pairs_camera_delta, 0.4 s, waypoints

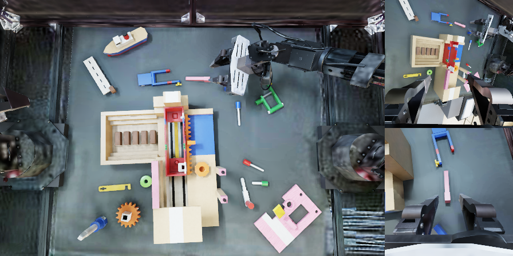R 66 -161 653, -56 2 82, 14 -98 12, 35. L -254 -24 310, 49 -1 87, 85 -24 -48, 61. Camera 699, 0 -12 -99

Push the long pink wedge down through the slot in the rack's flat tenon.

R: position x=+3 y=+6 z=+23 rotation rx=-1.0 ry=+1.3 rz=+0.1 grip=+1 | L: position x=+0 y=+0 z=+0 rotation rx=+0.0 ry=+0.0 rz=-0.1
